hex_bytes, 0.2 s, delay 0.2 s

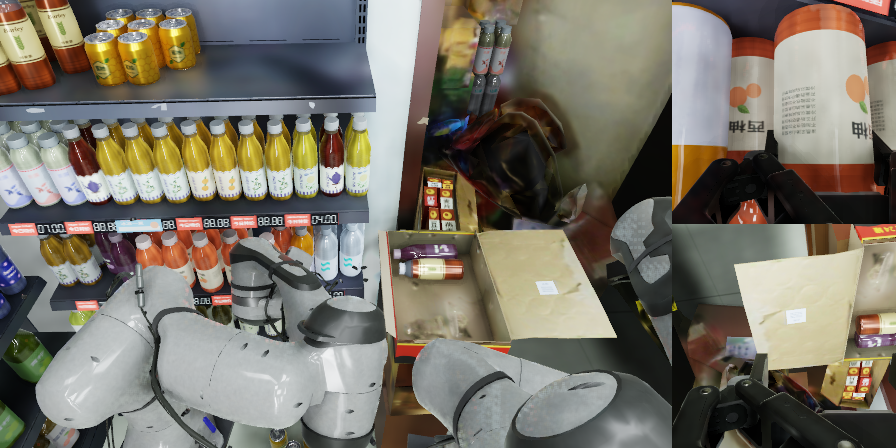R 538 620 521, 6 88 47, -99 0 12, 89. L -184 922 841, -34 50 79, -92 -1 -39, 63. Camera 1022, 0 68 74, 100 0 0

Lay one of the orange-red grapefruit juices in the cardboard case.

8008008008008008000008897216EB84FA34736BA4
